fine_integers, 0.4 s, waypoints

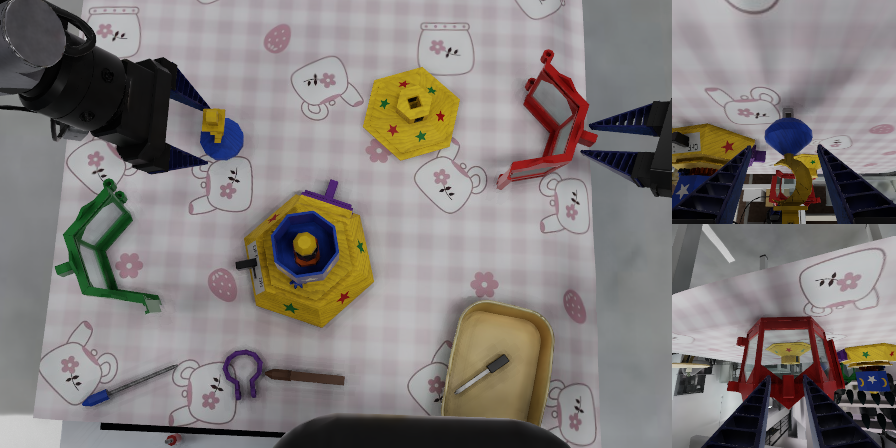R 466 -290 82, 24 73 -64, -95 32 0, 34. L 466 191 65, -1 -51 -86, 100 -1 0, 67. Camera 162 15 968, 21 1 -98, 3 -100 0
46588,-28988,8242,-13729,19145,6416,3390,46647,19122,6511,19265,19150,-5358,6747

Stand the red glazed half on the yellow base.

46782,-28027,7426,-13733,19159,6428,3366,46898,18982,6897,19123,19098,-5360,6878
